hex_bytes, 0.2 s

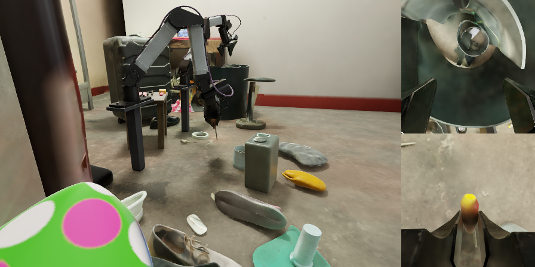R 69 315 1030, 20 70 69, 98 -14 -14, 20. L 203 -11 1807, 38 88 30, 63 -1 -78, 86. Camera 490, 0 34 94, 100 0 0

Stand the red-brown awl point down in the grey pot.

7E38F27957088E9920FFF800800800800800800002
